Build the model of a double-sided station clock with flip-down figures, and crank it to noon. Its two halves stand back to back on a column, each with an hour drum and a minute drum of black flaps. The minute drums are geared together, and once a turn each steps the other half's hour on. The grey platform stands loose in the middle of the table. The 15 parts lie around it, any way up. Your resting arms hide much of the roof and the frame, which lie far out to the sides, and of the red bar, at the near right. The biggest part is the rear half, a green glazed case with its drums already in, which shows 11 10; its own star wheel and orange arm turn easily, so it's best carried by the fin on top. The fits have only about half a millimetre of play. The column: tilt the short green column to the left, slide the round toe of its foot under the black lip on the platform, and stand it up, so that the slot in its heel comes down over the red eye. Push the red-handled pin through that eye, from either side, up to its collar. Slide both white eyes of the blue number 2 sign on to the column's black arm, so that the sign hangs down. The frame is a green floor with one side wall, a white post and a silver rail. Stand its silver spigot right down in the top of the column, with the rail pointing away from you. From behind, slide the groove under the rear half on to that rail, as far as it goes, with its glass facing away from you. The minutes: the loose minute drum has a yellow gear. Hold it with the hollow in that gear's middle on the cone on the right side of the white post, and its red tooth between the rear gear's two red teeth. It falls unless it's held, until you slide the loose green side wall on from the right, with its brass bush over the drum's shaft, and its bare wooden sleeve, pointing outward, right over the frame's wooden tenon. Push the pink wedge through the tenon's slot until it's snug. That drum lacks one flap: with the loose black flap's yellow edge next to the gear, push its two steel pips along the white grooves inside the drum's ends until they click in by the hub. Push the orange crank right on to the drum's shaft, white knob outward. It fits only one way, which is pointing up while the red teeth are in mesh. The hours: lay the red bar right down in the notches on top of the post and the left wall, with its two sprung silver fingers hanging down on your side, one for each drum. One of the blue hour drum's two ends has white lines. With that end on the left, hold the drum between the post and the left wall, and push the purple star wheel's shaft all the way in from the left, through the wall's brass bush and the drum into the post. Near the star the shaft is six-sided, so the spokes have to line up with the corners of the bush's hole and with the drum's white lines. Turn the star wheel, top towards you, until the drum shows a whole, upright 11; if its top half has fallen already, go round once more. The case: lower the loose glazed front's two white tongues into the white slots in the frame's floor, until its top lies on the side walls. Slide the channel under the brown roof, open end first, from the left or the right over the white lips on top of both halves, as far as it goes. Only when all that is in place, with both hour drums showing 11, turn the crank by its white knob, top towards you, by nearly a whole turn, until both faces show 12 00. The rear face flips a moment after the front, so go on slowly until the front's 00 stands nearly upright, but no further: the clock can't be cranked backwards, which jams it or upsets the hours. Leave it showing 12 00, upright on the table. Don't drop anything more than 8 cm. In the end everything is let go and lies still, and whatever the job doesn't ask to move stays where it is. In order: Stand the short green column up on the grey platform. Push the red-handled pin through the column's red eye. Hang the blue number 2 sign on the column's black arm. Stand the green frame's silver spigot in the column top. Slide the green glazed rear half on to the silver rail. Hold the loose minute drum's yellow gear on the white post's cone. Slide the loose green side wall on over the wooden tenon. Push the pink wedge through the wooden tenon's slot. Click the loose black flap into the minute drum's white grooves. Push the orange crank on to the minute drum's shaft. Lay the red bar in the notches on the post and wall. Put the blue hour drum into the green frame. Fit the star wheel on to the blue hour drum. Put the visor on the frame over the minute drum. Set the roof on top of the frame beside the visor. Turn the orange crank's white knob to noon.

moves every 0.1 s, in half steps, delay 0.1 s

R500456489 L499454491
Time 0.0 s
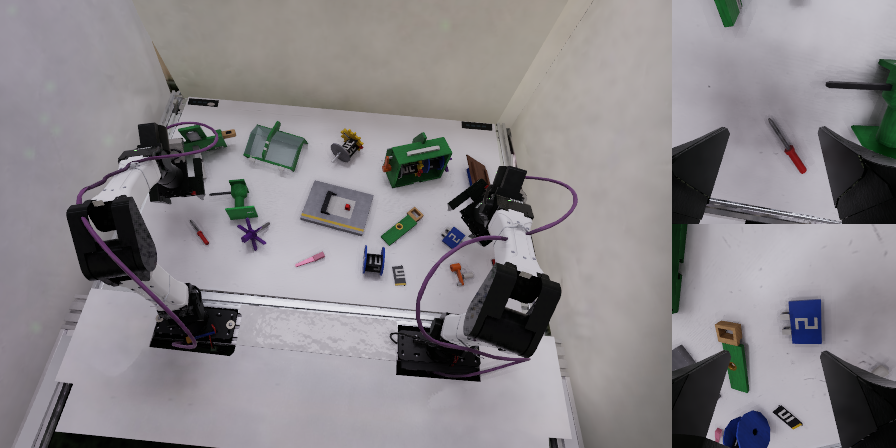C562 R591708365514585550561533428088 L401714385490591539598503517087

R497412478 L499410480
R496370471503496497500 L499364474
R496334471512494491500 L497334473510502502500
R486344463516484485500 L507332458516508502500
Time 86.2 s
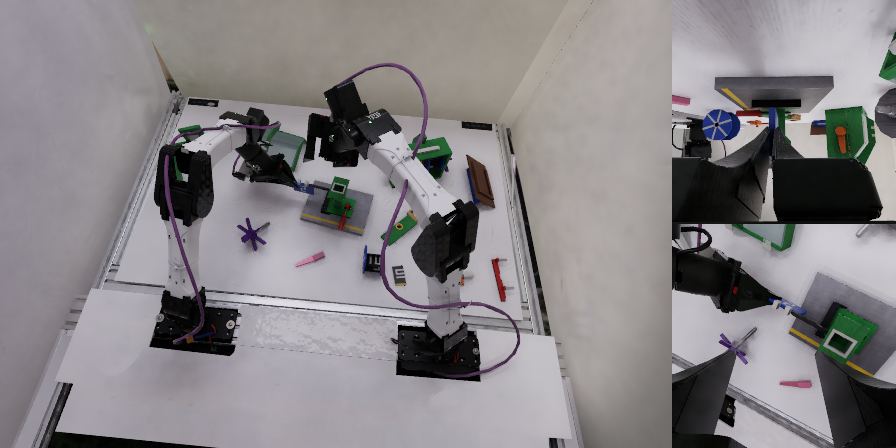C562 R494677391460577550591540511078 L477717396547587485528501596006

L501504503
L499504502
L500504500
L500504500
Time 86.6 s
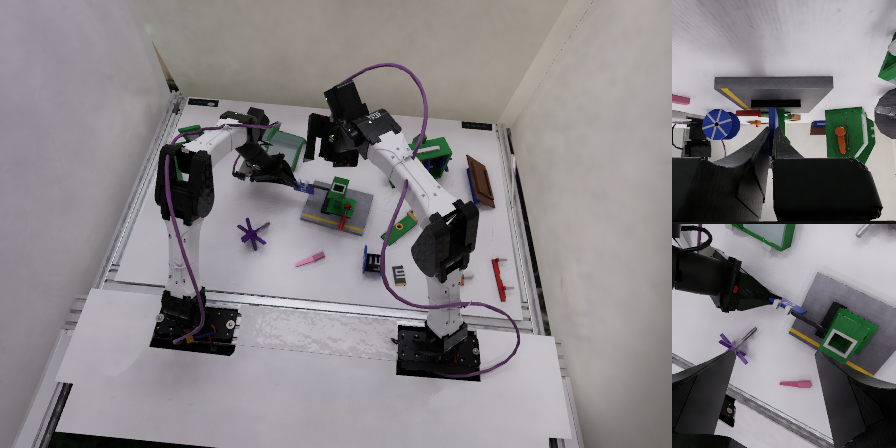C562 R494677391460577550591540511078 L477717396547587485528501596006

L500504500
L501504498
L499504497
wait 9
L499504497499498497495
L498504499
L497504501
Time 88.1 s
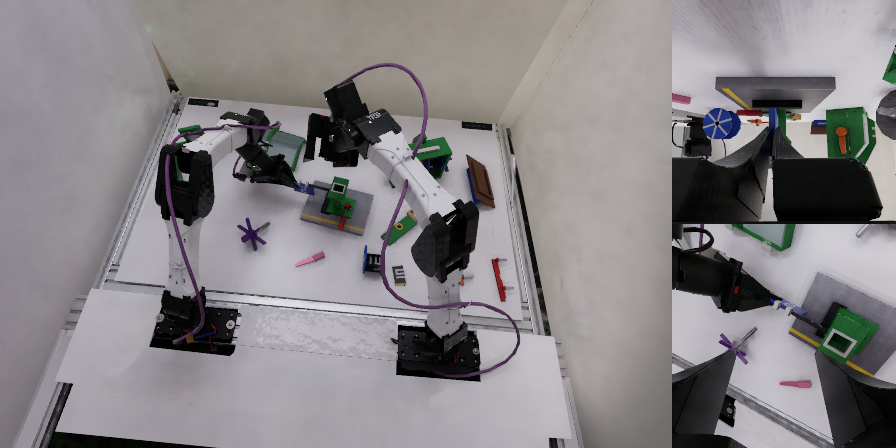C562 R494677391460577550591540511078 L477717395548586484528502596006

L498498506
L498498506
L499498504
L497498503
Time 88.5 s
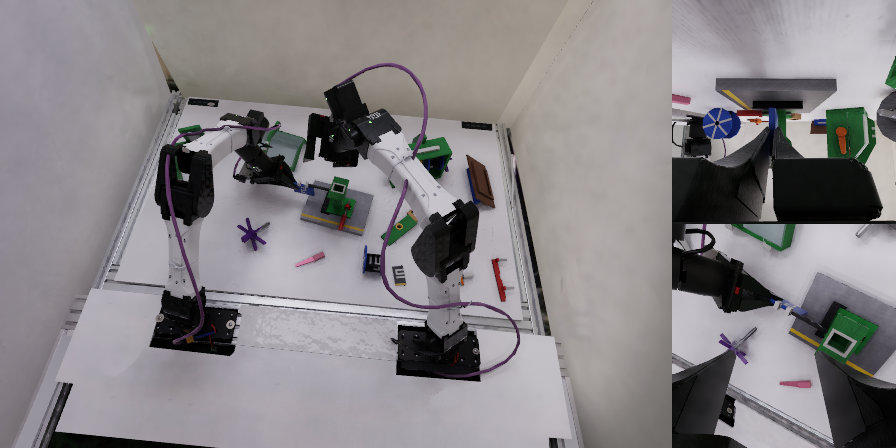C562 R494677391460577550591540511078 L477718395549586484528502596006

hold
hold
hold
hold
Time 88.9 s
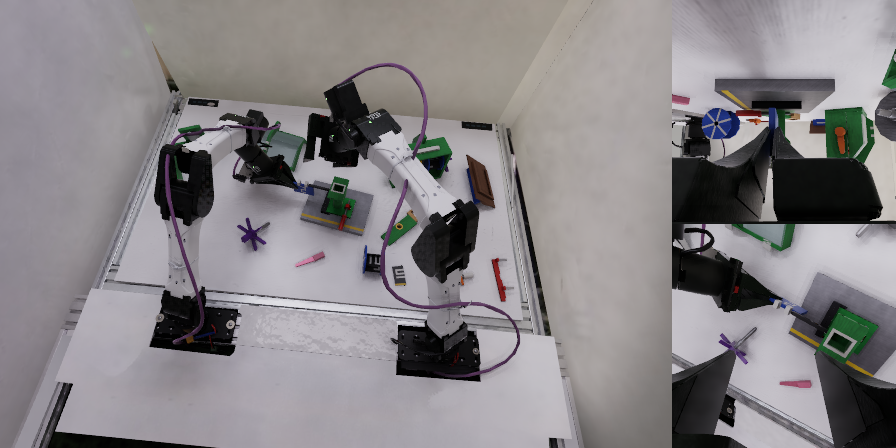C562 R494677391460577550591540511078 L477718396549586484528502596006

hold
L503498499
L505498498
L508498496
L510498497
L511498493
L513498494
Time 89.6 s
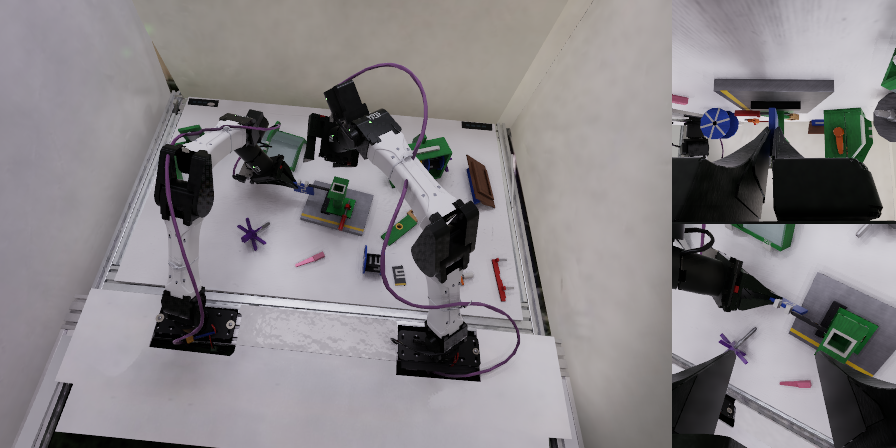C562 R494677391460577550591540511078 L477718396549586485527502596006

L513498492
L513496494
L511496493
L510496495
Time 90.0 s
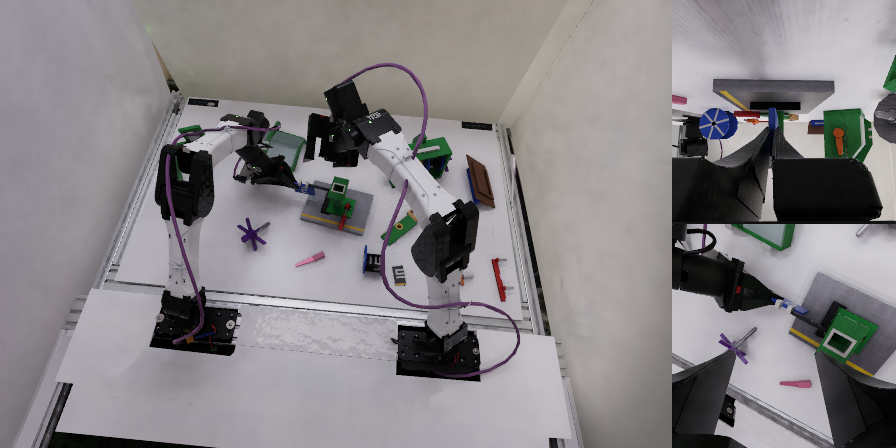C562 R494677391460577550591540511078 L477718396549586484526502596006

L508496495
L508496496
L505496498
L503496499
L503496499
L503496499
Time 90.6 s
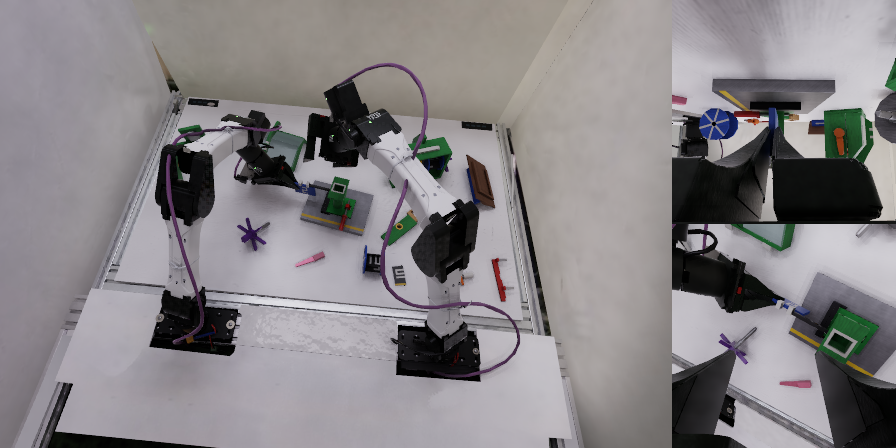C562 R494677391460577550591540511078 L478718395549586485527502596006

hold
hold
L496500501
L493500502
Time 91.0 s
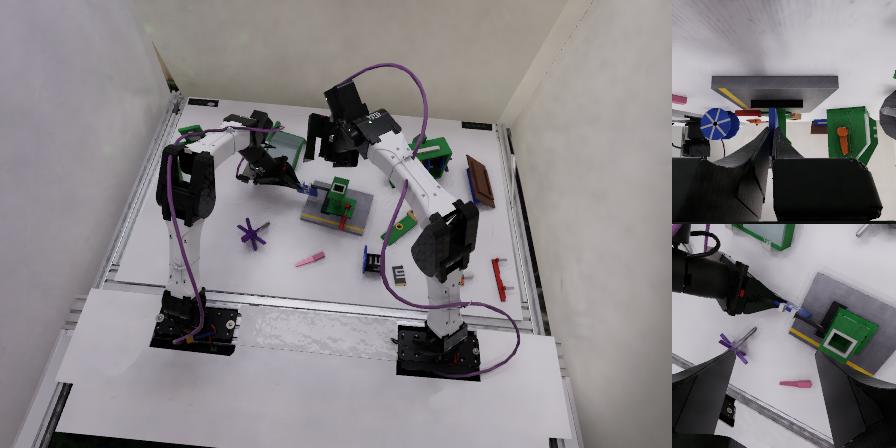C562 R494677391460577550591540511078 L479718395548586485528501596006

L493500502
L495500502
L495500502
L495500502
L495498502
L496500501
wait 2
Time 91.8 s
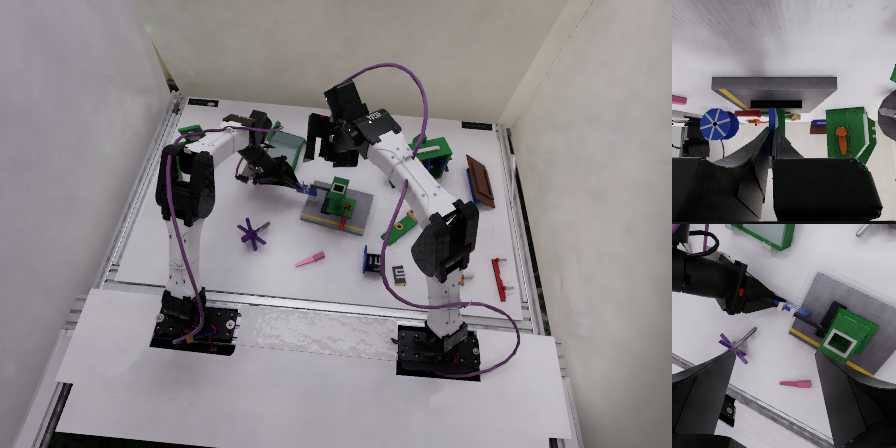C562 R494677391460577550591540511078 L479718395548586485528501596006

hold
L505500498
L510498497
L515498495
L519498494
L524498492500502500495
L529498491
L531498492
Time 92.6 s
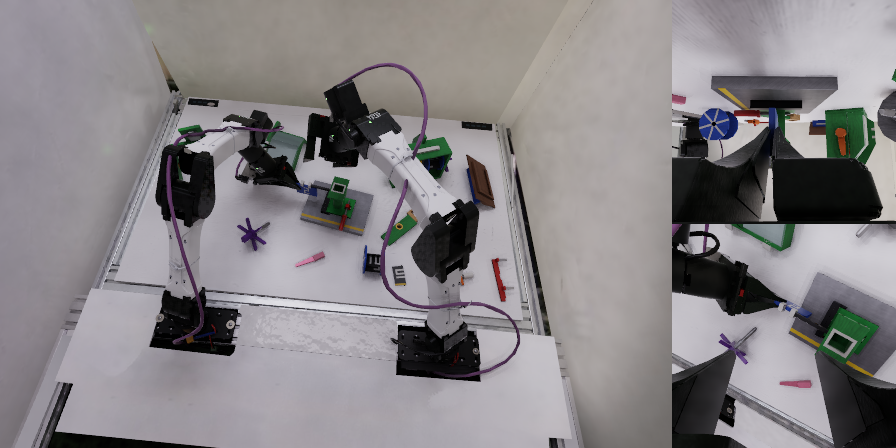C562 R494677391460577550591540511078 L479718395548586485527502596006

L531498492
L530498494
L532498494
L532498494
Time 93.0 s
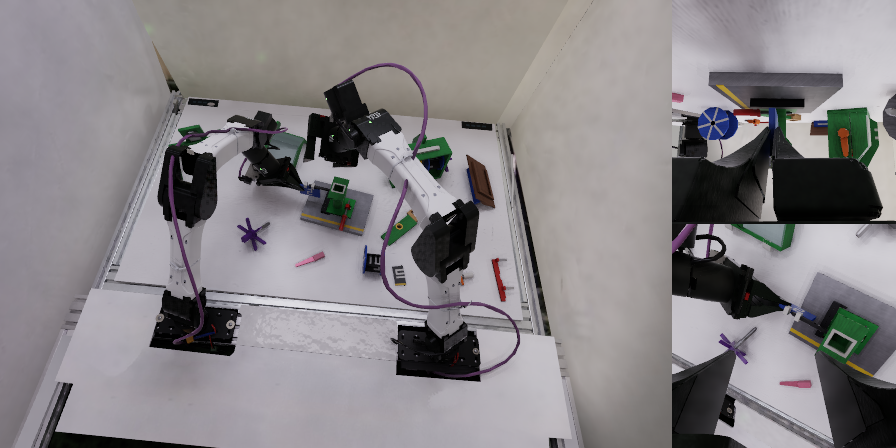C562 R494677391460577550591540511078 L482718394548586484527503596006

L532498494
L532498494
L532498494
L527498495
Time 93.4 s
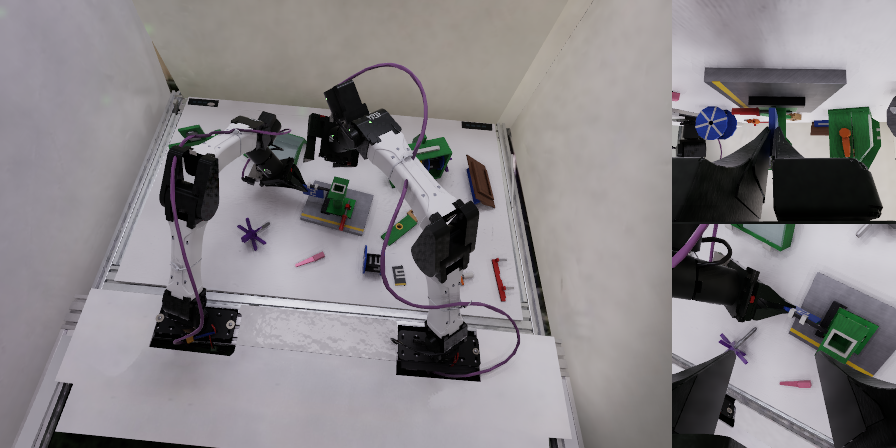C562 R494677391460577550591540511078 L484718393548586484527503596006

L523498495
L518498498
L516498497
L515498499
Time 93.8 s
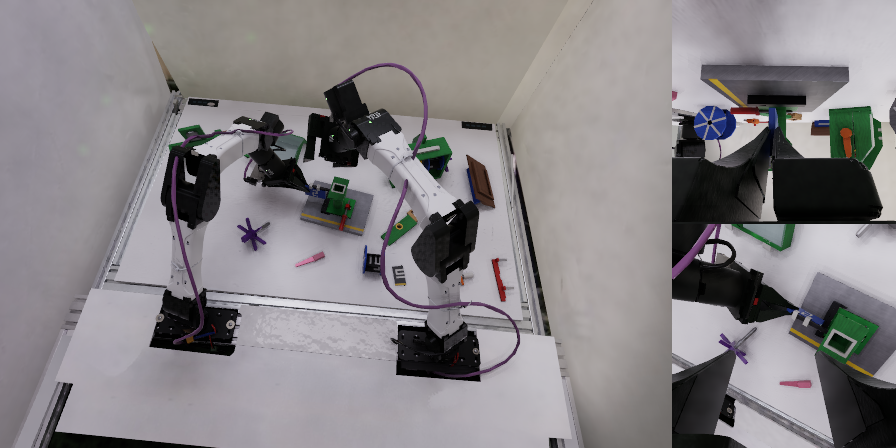C562 R494677391460577550591540511078 L485718393548587484527503596006

L516498497
L513498498
L508498501
L504498501
hold
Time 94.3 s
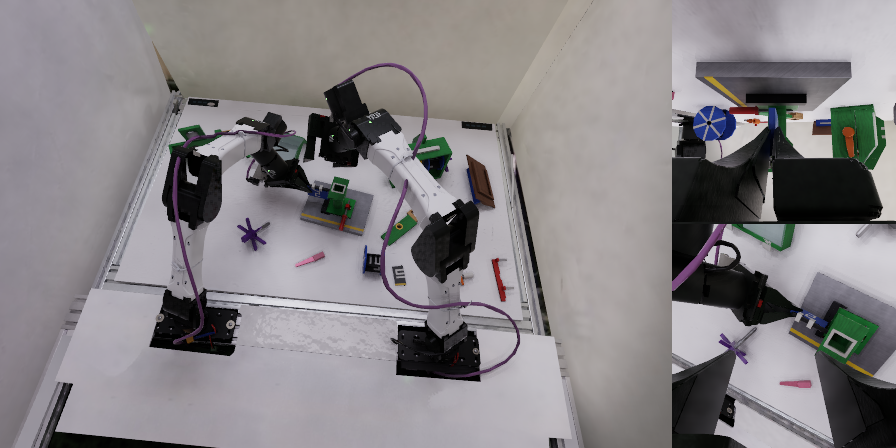C562 R494677391460577550591540511078 L487718392548586484528502596006

hold
R490502498513490498500 L500498500500500500517
R481504495525480496500 L500500500500500500517
R470508494536470494500 L500500500500500500515
R462490493549464494500
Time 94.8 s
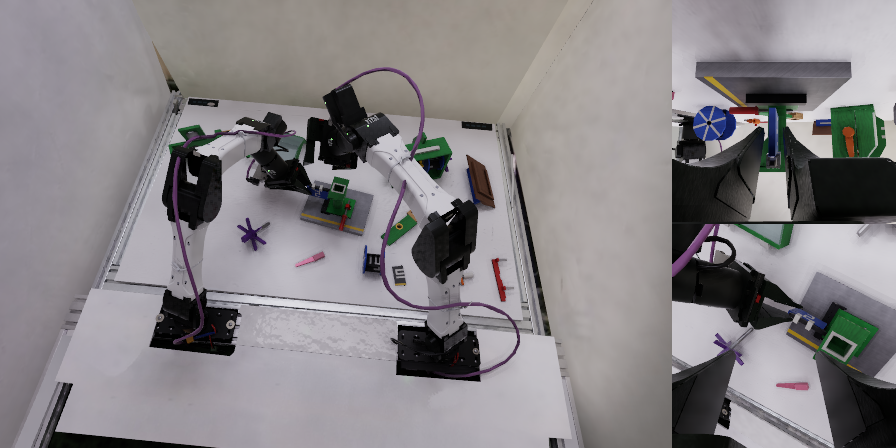C562 R494681390460577549591538515078 L487718392548586484528502596021

R460464500559460496500 L490482503
R459452507565460498500 L481466506
R462452512566462498500 L472450507
R462460512565462498500 L464436511
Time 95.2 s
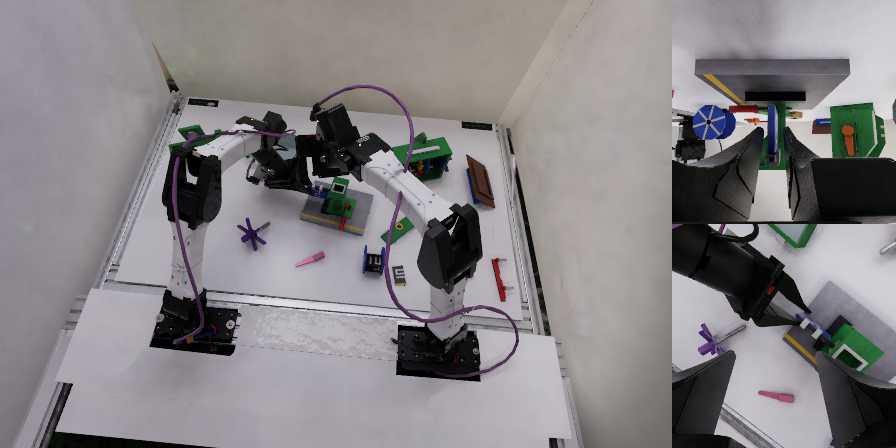C562 R488685387453570553588531537078 L487716393548586485528501596021

R462464510563462497500 L459434508
R461464509563462497500 L458438504
R460460505565462498500 L467460497
R459456502565460498500 L477480492495504502500
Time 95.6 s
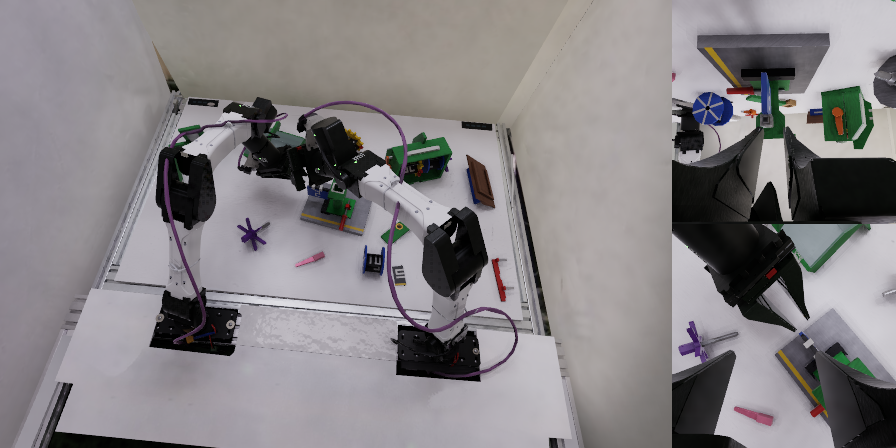C562 R484687388446560558580517557078 L483706396549586488527498596021

R457454501564460500500 L458506491507508511500
R456452499561460501500 L435524498519512518500
R465452498550468503500 L435524502521510518500
R466452494550466503500 L421532512529512521500
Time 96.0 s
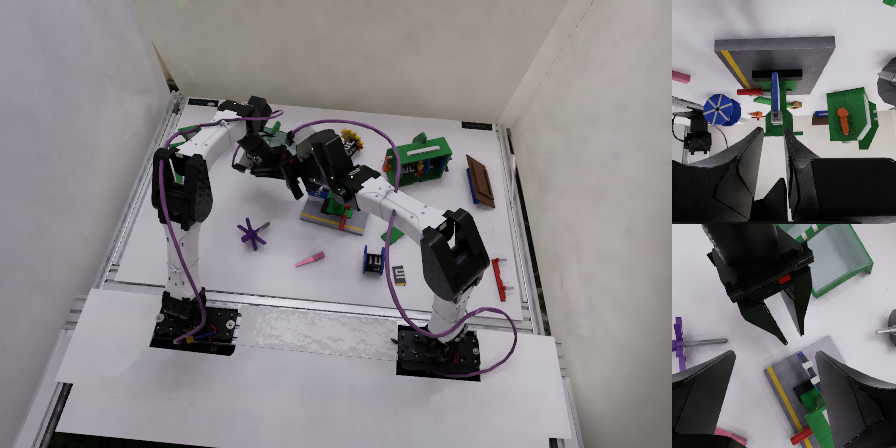C562 R479689388438550560570501572078 L478706394545588488530498596021

R464452493552464504500 L418540521536514524500
R469456491544470503500 L431542515530514522500
R466458488546468502500 L423542519534514525518
R462458486548466502500 L417538525539516527518
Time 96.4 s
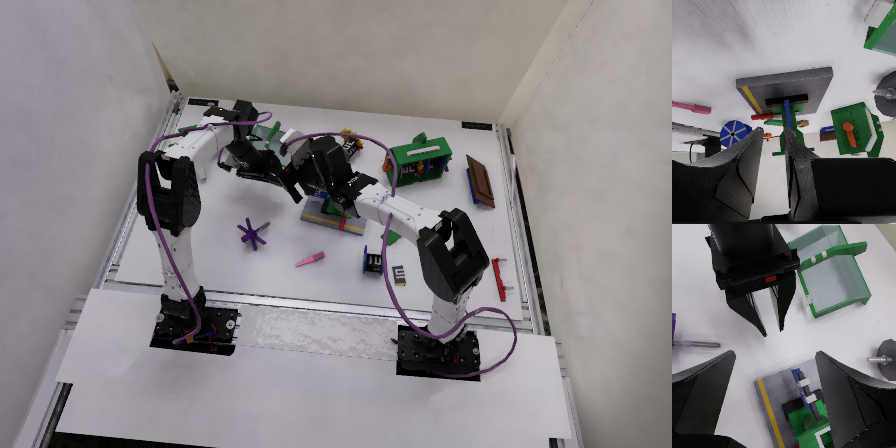C562 R476688388431542559560488579078 L468710394537593497534489593024

R469466487542470502500 L429534521532514522513
R467472484542468500500 L418526521534516525500
R465472485545466499500 L411524523537518526500
R469478487540470500500 L421524514532516524500
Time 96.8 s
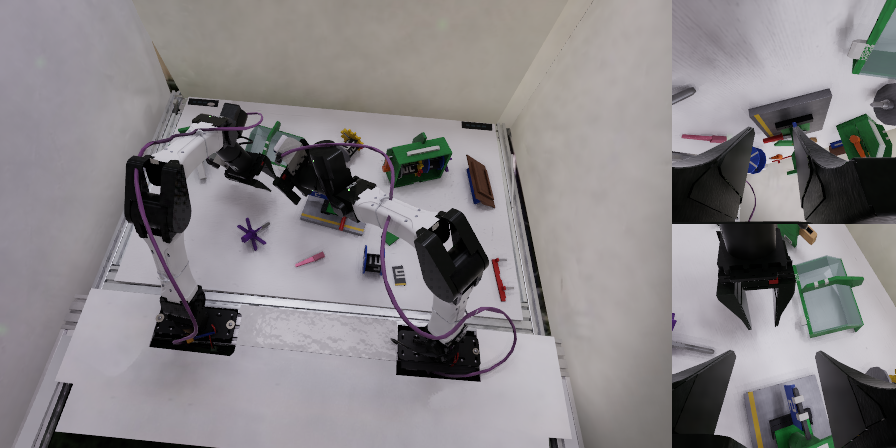C562 R472687387424535556549475583078 L458713395529595509541479589039

R466486483541468498500 L412518513535518527500
R461494484544466497500 L408512518538520531500
R457504483549460494500 L407514517542522536500
R454512479550458492500 L408512520543522541500
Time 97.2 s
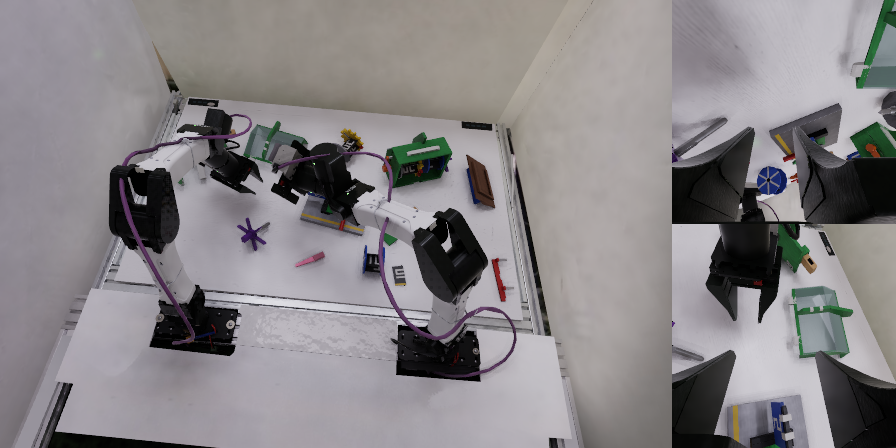C562 R469684386418527551538460583078 L447714394521595521550471582039

R455514477551456493500 L422508527544520543500
R455508477553456494500 L435506534545520546500
R456504476553456494500 L440506536544518548500
R456504476553456494500 L442506537544516548500
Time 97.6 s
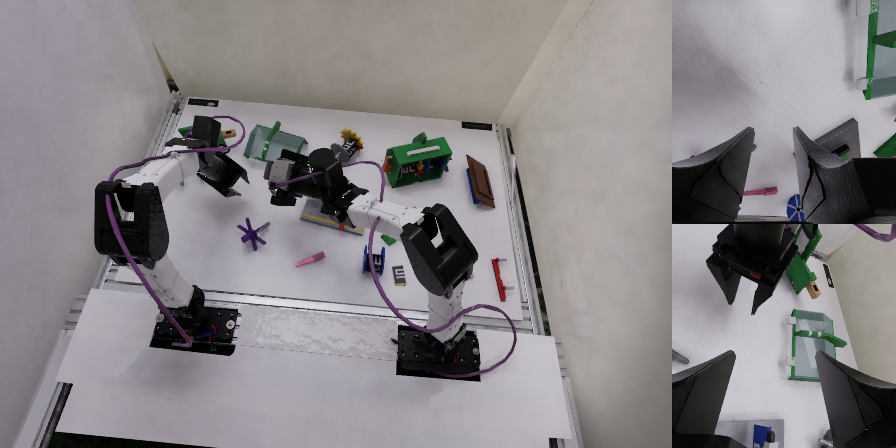C562 R463687386411522540521442579078 L438714394508592538562466571039

R456504474553456494500 L446502538544516548500
R454500475555456494500 L447498540546516549500
R454494475557456495500 L448494543546514549500
R453484477556456497500 L448492543548514549500
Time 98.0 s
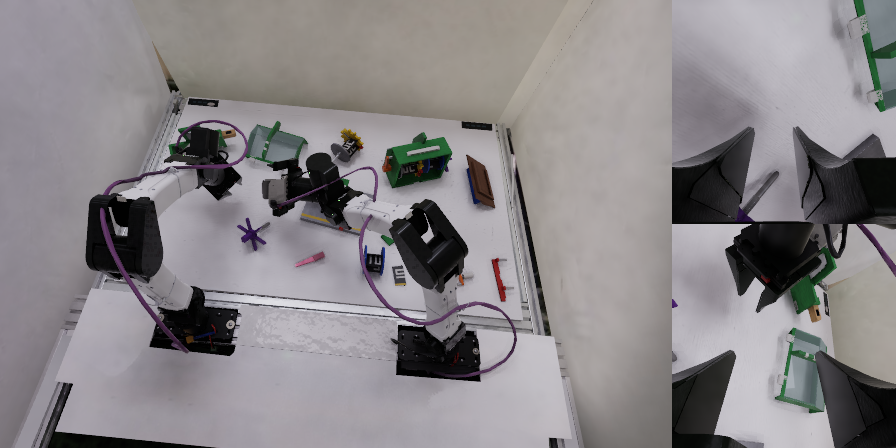C562 R459692384406521527504427569078 L431716395495584553574467559039

R462474482546464502500 L450488546548514549500
R472472484533474503500 L450484546548514549500
R482476485521484506500 L444482550548514549500
R485478488515488505500 L441480553548514549500
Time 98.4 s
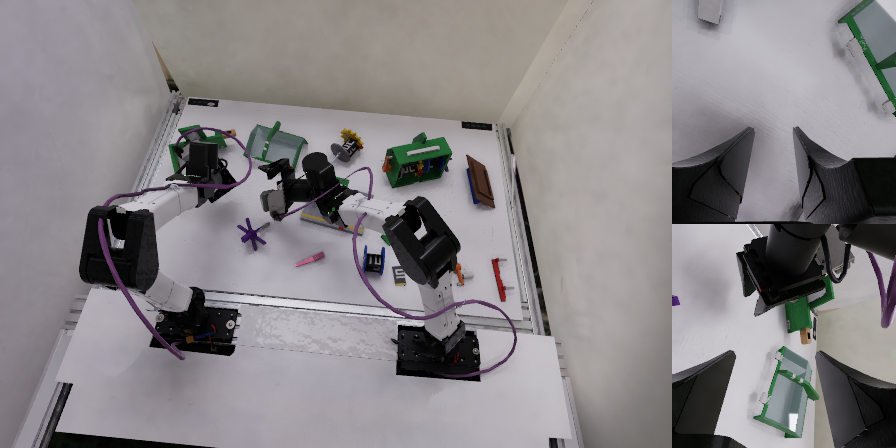C562 R455692382403519517494417556078 L425717397485572568584472547039

R486480491511492506500 L427482561546514550500
R488482491511492506500 L417480566540512548500
R489484494509494505500 L419480564534508542500
R491490495506496502500 L431492556525508537500
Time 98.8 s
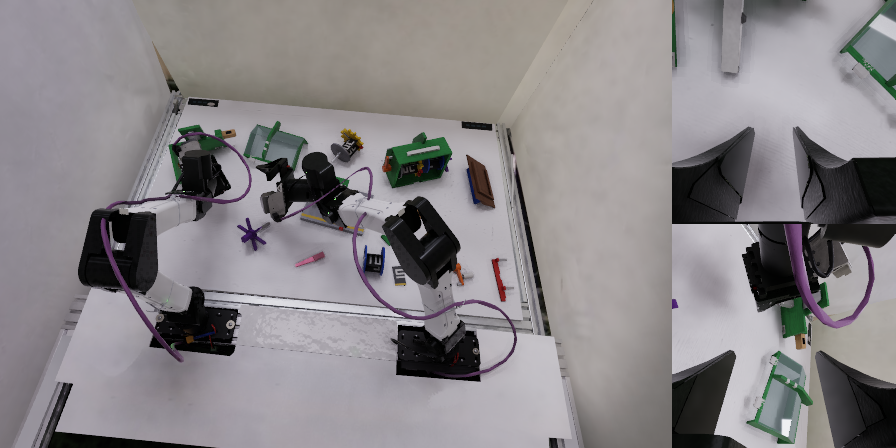C562 R454690382403517515493415552078 L417716402480555581592482536039

R494494498 L446502544518508532500
L455506537514508526500
L461506533512506521500
R504506501 L466506528508506518500
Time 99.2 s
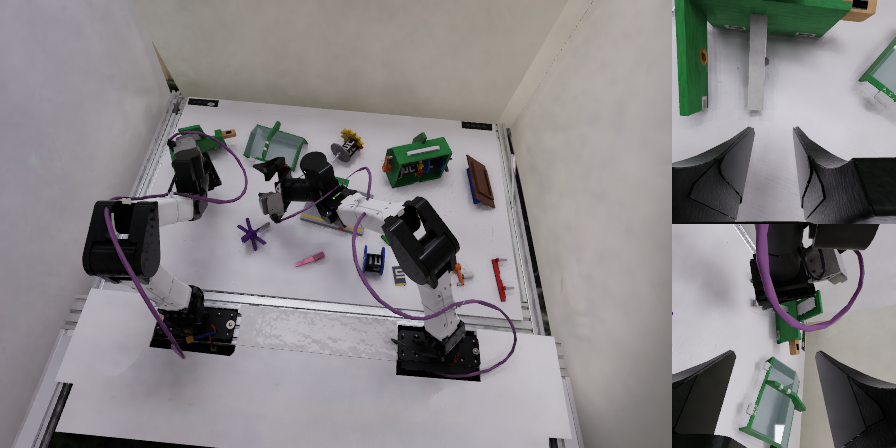C562 R453688381402516514493414550078 L409715407475546585594491532039

R504506501 L470508523507504515500
R504506501 L473510522505504515500
R502506501 L474512520506504513500
R502506501 L474512520506504513500
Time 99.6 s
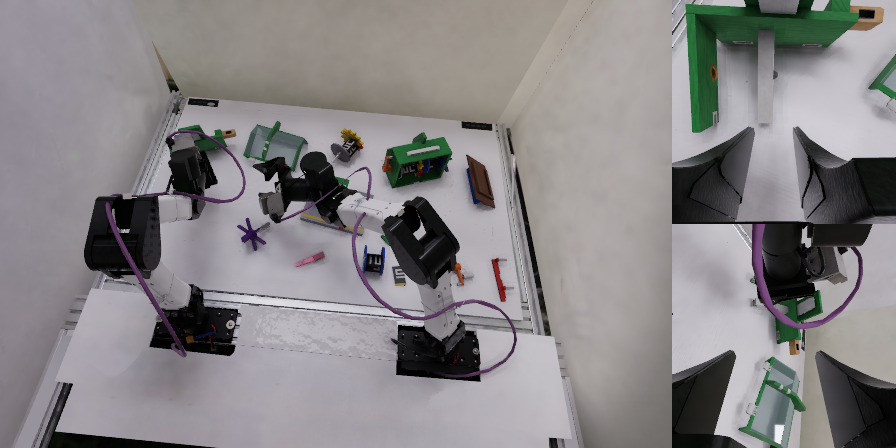C562 R453688381402516514493414550078 L406715409475543587595496530039

R502506501 L476510519507502511500
R502506501 L482510515505502508500
R502506501 L487510512504502506500
R502506501 L488510510
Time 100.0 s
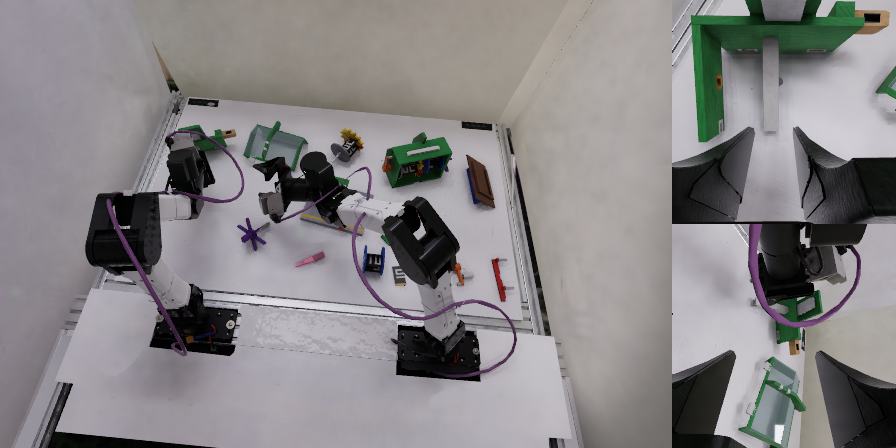C562 R453688381402516514493414550078 L404715411475541588596498528039

R502506501 L488512509
R502504501 L489514507
R502504501 L492512505
L494506504
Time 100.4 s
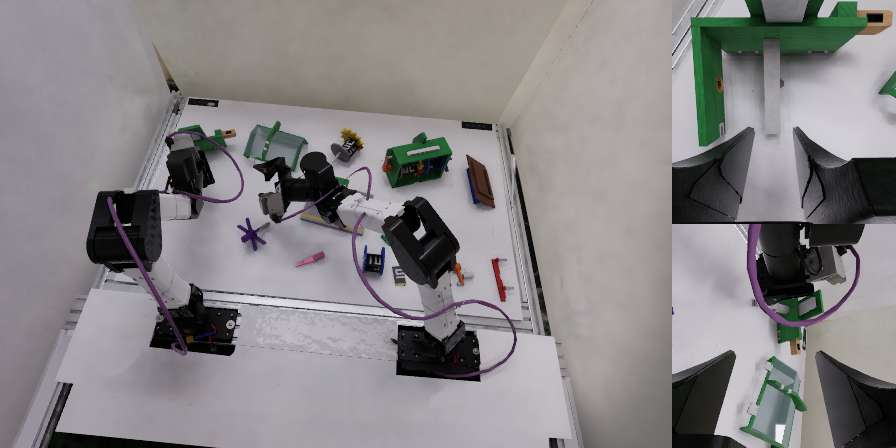C562 R453689381402516514493414550078 L404716412475540588596499528039

L497498503
hold
hold
hold
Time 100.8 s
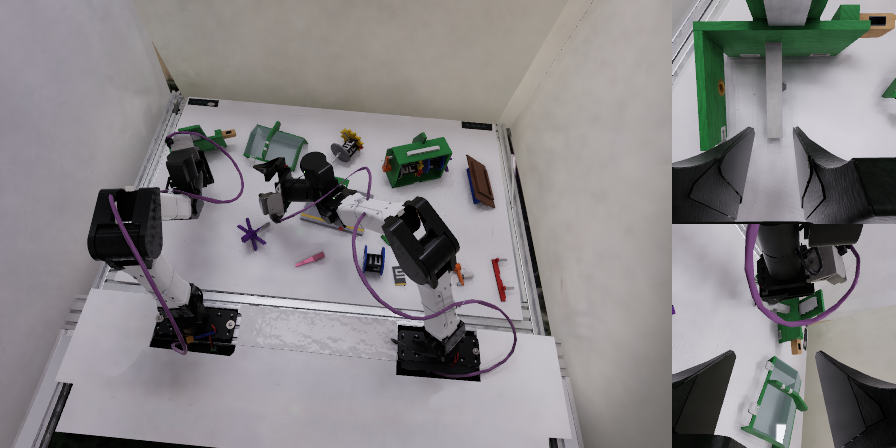C562 R453689381402516514493414551078 L403716412474538589596500528039

L501504498
L501504498
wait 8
L499512504
L497520508
L497526514
L494520521
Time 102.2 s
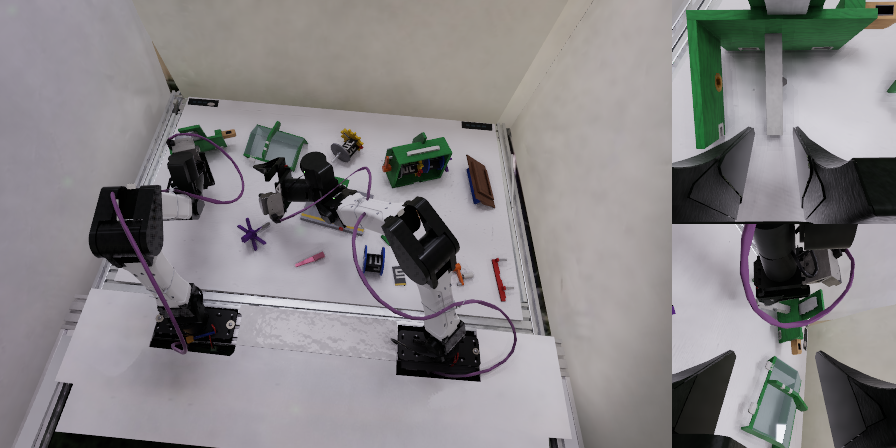C562 R453689381402516514493414551078 L403719412474541587596500528039

L494508528508500503500
L492500533510500502500
L495486532512500502500
L493480536514500503500
